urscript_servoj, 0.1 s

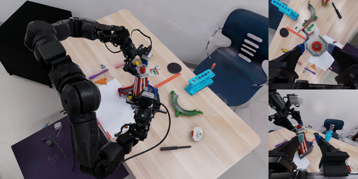R joints -20 45 -7 100 31 25 20, 294 -139 259, 78 63 0, 63 -78 -3, 34. L joints -60 -27 67 91 -62 -2 66, 335 -19 232, 26 -46 -85, -87 -49 0, 65. Camera -98 -572 1094, 33 47 -82, 83 -56 1
servoj([-0.3459, 0.7857, -0.1308, 1.7465, 0.5367, 0.4389, 0.3562]) # right
rq_move(162) # right
servoj([-1.0447, -0.4653, 1.1756, 1.5924, -1.0883, -0.0435, 1.1477]) # left
rq_move(79) # left

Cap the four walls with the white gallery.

rq_move(160) # right
servoj([-1.0464, -0.4572, 1.1795, 1.5796, -1.0937, -0.0532, 1.1566]) # left
rq_move(190) # left
